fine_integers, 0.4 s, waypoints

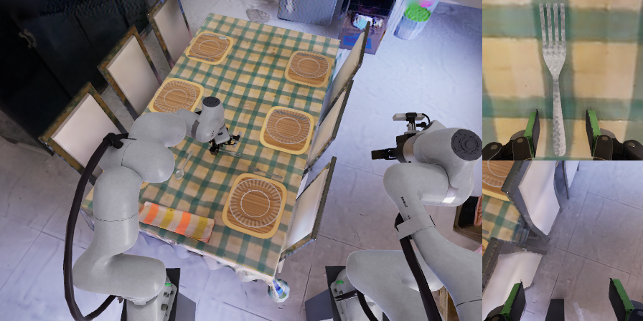R 350 -440 400, 48 0 -88, 3 -100 2, 88. L 627 148 14, -1 -2 -100, -95 32 1, 53. Camera -150 35 1225, 51 0 -86, -1 -100 -1
34951,-44023,39997,30340,519,7671,8758,62654,14794,1413,18230,-25321,91,5267

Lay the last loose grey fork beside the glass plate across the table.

34949,-44024,40000,30340,519,7671,8760,63455,14963,-323,18284,-25524,-30,5291
